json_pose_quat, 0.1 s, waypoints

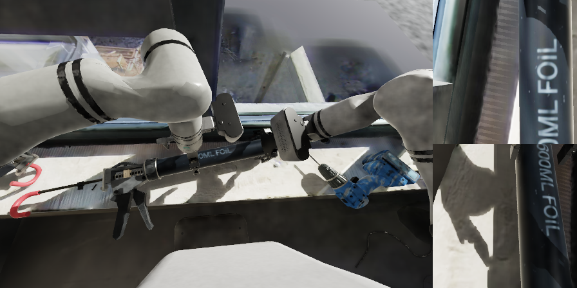R 298 -140 60, 14 36 -92, 96 17 21, 64. L 269 59 59, 2 1 -100, -99 -17 -2, 64. Camera 124 28 501, 39 -8 -92, -6 -100 6
{"right": {"position": [0.298, -0.140, 0.060], "rotation": [0.059, -0.617, -0.762, -0.188], "gripper": 0.064}, "left": {"position": [0.269, 0.059, 0.059], "rotation": [0.009, -0.764, 0.645, -0.007], "gripper": 0.064}}

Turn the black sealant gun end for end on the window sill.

{"right": {"position": [0.300, -0.139, 0.056], "rotation": [0.056, -0.626, -0.755, -0.190]}, "left": {"position": [0.269, 0.059, 0.053], "rotation": [0.012, -0.763, 0.646, -0.011]}}
